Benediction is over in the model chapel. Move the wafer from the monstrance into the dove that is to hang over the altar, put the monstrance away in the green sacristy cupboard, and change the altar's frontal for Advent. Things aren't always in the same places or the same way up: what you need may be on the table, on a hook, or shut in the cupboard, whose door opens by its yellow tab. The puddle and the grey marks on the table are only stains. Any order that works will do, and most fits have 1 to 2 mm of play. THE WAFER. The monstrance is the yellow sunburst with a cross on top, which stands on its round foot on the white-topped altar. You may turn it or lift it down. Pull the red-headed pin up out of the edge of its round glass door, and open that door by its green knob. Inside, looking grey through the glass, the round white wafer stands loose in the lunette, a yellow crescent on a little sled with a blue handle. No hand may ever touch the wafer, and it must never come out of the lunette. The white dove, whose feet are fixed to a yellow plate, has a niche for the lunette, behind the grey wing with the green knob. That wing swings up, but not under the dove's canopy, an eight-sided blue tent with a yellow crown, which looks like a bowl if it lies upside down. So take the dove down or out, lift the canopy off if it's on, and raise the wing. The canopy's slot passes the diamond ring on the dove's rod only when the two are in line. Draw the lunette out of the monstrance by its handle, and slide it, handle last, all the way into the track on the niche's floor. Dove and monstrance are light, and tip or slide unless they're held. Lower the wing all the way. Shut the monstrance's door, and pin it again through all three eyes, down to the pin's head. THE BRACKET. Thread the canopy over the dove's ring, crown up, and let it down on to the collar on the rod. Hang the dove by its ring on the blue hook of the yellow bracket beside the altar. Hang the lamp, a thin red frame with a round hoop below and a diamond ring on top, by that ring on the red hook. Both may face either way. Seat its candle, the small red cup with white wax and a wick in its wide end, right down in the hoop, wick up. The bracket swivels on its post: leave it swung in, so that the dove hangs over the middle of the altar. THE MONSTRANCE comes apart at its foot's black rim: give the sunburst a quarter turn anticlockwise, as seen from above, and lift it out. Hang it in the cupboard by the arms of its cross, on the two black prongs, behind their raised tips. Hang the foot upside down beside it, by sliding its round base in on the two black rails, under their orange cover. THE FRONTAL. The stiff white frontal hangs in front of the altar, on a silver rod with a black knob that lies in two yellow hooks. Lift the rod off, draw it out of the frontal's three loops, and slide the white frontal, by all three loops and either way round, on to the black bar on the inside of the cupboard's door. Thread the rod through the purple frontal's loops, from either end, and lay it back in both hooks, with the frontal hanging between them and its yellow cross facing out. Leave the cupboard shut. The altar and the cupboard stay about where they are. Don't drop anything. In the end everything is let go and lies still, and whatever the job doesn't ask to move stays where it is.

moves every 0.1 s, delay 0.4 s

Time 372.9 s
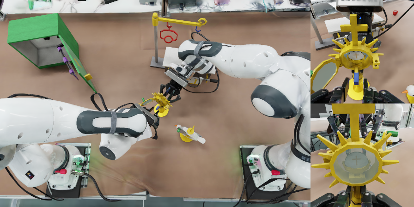C572 R502738325441537428422501563016e593628305 L495728315546562564581501441026e396598263

R501501504 L503506505500499499500
R501501504 L505507506
R501501504 L506508506
R501501504 L506507505500499500500
R501501504 L505505504
R501501504 L504503502
R501501504 L503501501
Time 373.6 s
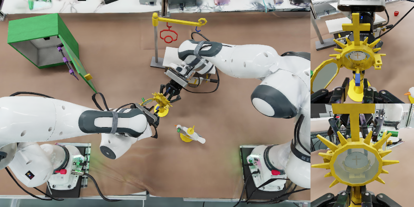C572 R502738325441537428422501563016e593628305 L495729317546561564581500442026e397598264

R501501504 L502499500
R501501504 L502499500
R501501504 L502499500
R501501504 L502499500
R501501504 L502499500
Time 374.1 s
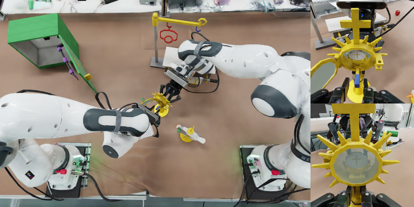C572 R502738325441537428422501563016e593628305 L496731318545561565582501442026e399599266

R501501504 L502499500
R501501504
R501501504
R501501504
R501501504
R501501504
R501501504 L501502501
R501501504 L502504504
R501501504 L503504505
R501501504 L504506506
R501501504 L504506508
R501501504 L503506508
R501501504 L502504507
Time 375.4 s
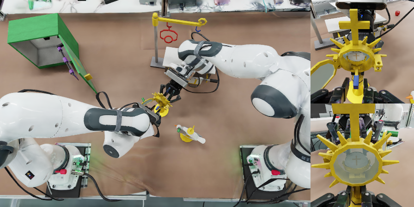C572 R502738325441537428422501563016e593628305 L497731318545561565582500442026e399599267

R501501504 L500503506
R501501504 L499501504
R501501504 L499500504
R501501504 L499499504
R501501504 L499499504
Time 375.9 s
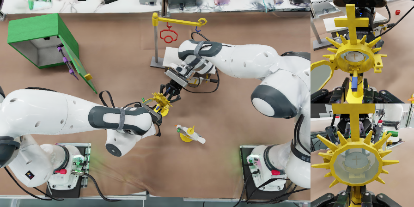C572 R502738325441537428422501563016e593628305 L499733319545561565582501442026e401600269

R501501504 L498499504
R501501504 L498499504
R501501504 L498499503
R501501504 L498499503
R501501504 L498499502
R501501504 L498499502
R501501504 L498499502
R501501504 L498499502
R501501504 L498499502
R501501504 L498499502
R501501504
R501501504
R501501504
R501501504
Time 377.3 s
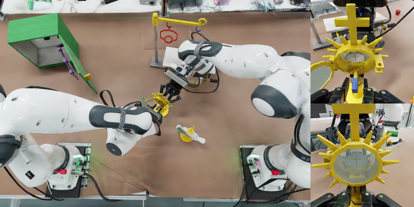C572 R502738325441537428422501563016e593628305 L499733320545561565582501442026e402600270

R501501504
R501501504
R501501504
R501501504
R501501504
R501501504
R501501504 L500500499500500500474
R501501504 L500499499500500500474
R501501504 L500499499500500500475
R501501504 L500499499500500500491
R501501504 L500499499500500500491
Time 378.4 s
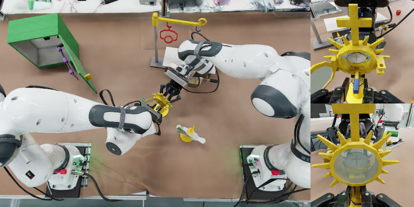C572 R502738325441537428422501563016e593628305 L498733321545561565582501442025e402600270

R501501504 L500499499500500500491
R501501504
R501501504
R501501504
R501501504
R501501504
R501501504
R501501504
R501501504
R501501504
R501501504
R501501504
R501501504
R501501504
R501501504
R501501504
R501501504
R501501504
R501501504 L499500498
R501501504 L498500496
R501501504 L497500495
R501501504 L497500494
R501501504 L497500495
R501501504 L498500497
R501501504 L499500498
R501500504
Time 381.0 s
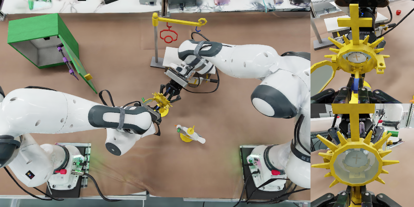C572 R502738325441537428422501563016e593628305 L498733320545561565582500443009e401600269

R501501504
R501501504
R501501504
R501501504
R501501504
R501501504
R501501504
R501501504
R501501504
R501501504 L498500496
R501501504 L496500493
R501501504 L494500490
R501501504 L493500489
R501501504 L491500490
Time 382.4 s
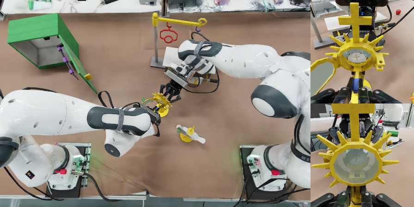C572 R502738325441537428422501563016e593628305 L497733319545562565582500443009e401600269

R501501504 L489500494
R501501504 L486500497
R501500504 L486500499
R501500504 L486500499
R501501504 L487500499
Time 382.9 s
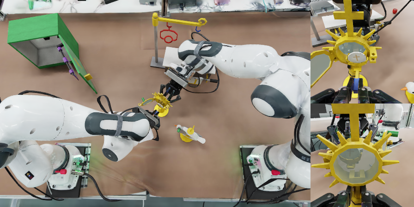C572 R502738325441537428422501563016e593628305 L497733313547562563581500441009e400599266

R501500504 L489500501
R501501504 L490500501
R501501504 L490500501
R501501504 L490500502
R501500504 L491500504
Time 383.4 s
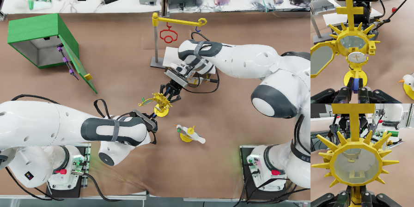C572 R502738325441537428422501563016e593628305 L494733310546562563581500441009e398598263

R501501504 L493499506
R501501504 L494499507
R501500504 L495500508
R501501504 L496500508
R501501504 L496500508
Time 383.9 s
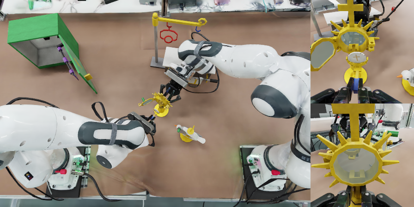C572 R502738325441537428422501563016e593628305 L492733307546562563581500441009e396598262

R501500504 L496500508
R501501504 L496500508
R501500504 L496500508
R501501504 L496500508
R501501504 L496501507
R501501504 L497501505
R501501504 L498501504
R501500504 L499501503
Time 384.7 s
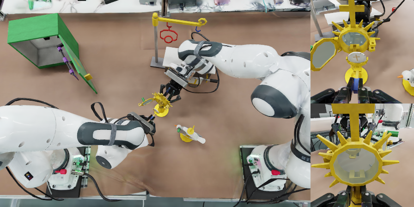C572 R502738325441537428422501563016e593628305 L491733308546562564581500441009e396598261

R501500504 L499501503
R501501504 L499501503
R501501504 L499501503
R501500504 L499501503
R501501504 L499501502
R501501504 L499501502
R501501504 L499501502
R501501504
R501501504
R501500503
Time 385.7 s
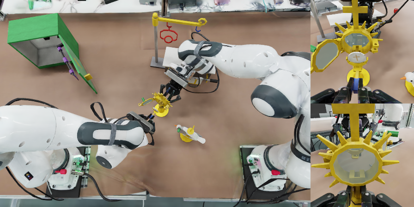C572 R502738325441537428422501563016e593628305 L491733309545561565582500442009e396598261

R501500502
R500500501
R500500499500500500490
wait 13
R500500499500500500516
R500500499500500500516
R500500499500500500516
R499497499500500500507
R498494501
R498494501
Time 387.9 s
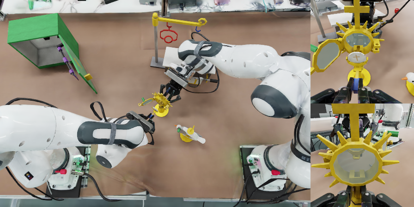C572 R502738325441537428423501563021e593628305 L490733309545561565582500443009e396598261

R498494501
R498494501
R498494501
R498494501
R498494501
R500493503
R502492505
R505490509
R508488512
R510487515
R511485516
R510483514
R509482512
R509481510498499502500
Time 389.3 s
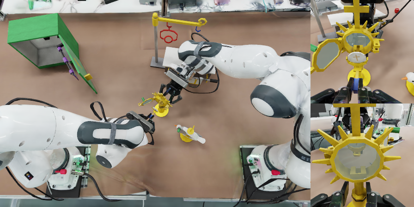C572 R503740326442538428423501563032e593629305 L490733309545561565582500443009e396598261

R509480509497499502500
R509480508497499502500
R507481506497499502500
R505482504498498502500
R504483502498498502500
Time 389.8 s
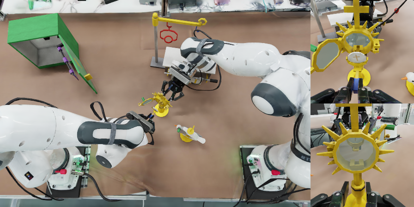C572 R505739330441539429423501564032e594629306 L490733309545561565582501443009e396598261

R503484501498498502500
R503484501498499501500
R503484501
R503485501
R503485501
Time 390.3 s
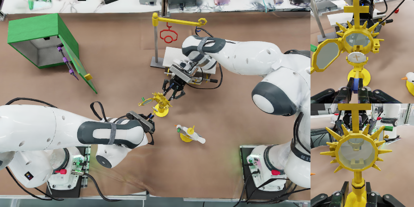C572 R506738331441539429423500564032e594629306 L490733309545561565582501443009e396598261

R503485501
R503484501
R503485501
R503486501
R503487501
R503489501
R503489500
R503489500
R503489500
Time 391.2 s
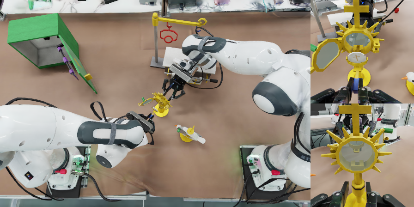C572 R506737331442539429423500563032e595628306 L490733309545561565582501443009e396598261

R503489501
R503489501
R503490501
R502492501
R502493501
R502494500
R502494500
R502494500
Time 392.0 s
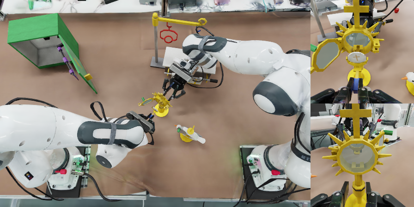C572 R507736331442538428423500563032e595628306 L490733309545561565582501443009e396598261

R502494500
R502494500
R502494501
R501495501
R501497501
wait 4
